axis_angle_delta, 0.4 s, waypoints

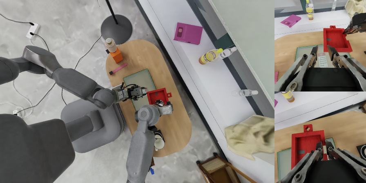R 569 -61 146, 47 -8 -88, -15 -99 0, 14. L 487 74 184, 78 -12 -61, -15 -99 0, 32. Camera 411 54 841, 2 6 -100, 93 -37 0

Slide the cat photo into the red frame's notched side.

right position: -0.9 1.1 0.4; rotation: 0.02 0.91 0.42 0.2; gripper: 0.0
left position: 0.6 -0.4 -0.5; rotation: -0.76 -0.08 -0.64 0.1; gripper: 3.2
